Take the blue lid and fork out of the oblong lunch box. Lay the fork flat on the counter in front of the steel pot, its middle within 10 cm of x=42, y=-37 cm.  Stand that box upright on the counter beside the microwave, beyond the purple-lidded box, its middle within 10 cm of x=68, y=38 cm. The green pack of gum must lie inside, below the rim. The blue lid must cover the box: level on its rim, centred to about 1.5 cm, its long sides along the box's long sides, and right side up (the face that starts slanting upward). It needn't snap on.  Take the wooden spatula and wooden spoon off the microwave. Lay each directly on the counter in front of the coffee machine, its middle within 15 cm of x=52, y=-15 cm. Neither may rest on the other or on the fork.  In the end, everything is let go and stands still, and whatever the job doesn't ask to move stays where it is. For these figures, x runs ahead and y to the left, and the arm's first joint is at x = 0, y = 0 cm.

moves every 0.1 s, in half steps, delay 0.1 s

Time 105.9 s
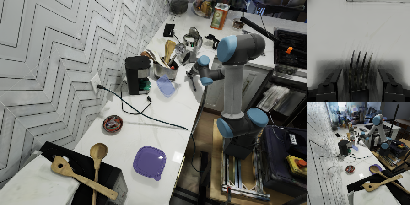C551 R581770538490588546598500521036

R504462483
R502458487500498500489
R500454492500498500489
R500456494500498500489
R500466497
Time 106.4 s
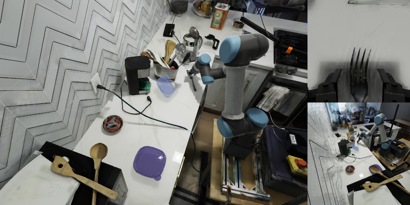C551 R581765536490588546598500522033

R499476499500500500494
R500484500
R499490501
R499492501
R499492501
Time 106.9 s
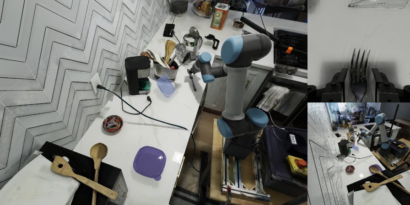C551 R581762536490589545598500522025

R499492501
R499494501
R499496501
hold
hold
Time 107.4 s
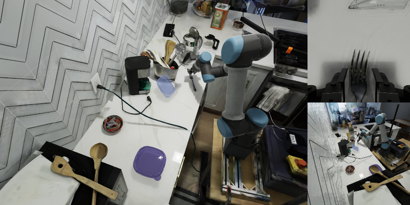C551 R581761536490589546598500522025

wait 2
R508496476504500499500
R532480422516502494500
R557464367526504490500
R565460349529504487500
R554466375523504490500
R538478414515502492500
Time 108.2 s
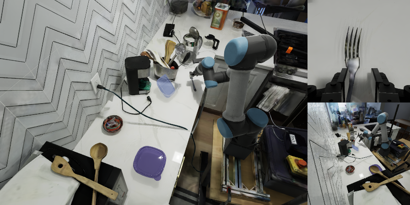C551 R586758525494584553598495520025

R522488450507500496500
R511496474
R506500486
R505502493
R502502496
